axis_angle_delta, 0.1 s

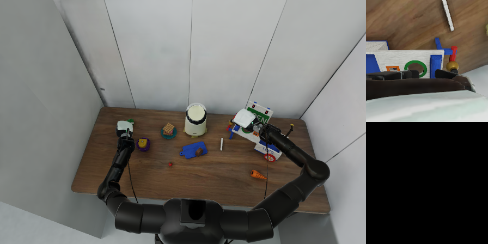R 540 -256 173, 22 -13 -97, 50 87 0, 26, tips -42 132 169, -41 182 164, -32 123 100, -54 126 97, -74 129 93. L 480 405 60, -5 25 -97, 99 12 -2, 35, tips 11 126 180, 13 182 175, 16 127 110, 35 129 106, 53 131 102. Camera -137 25 1165, 57 4 -82, 6 -100 0

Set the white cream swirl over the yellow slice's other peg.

right position: 0.0 0.0 0.0; gripper: 3.2; thumb: 0.0 0.0 0.0; index: 0.0 0.0 0.0; middle: 0.0 0.0 0.0
left position: 0.3 -1.1 3.1; rotation: -0.93 -0.37 0.03 10.4; gripper: 0.0; index: 0.0 0.0 0.0
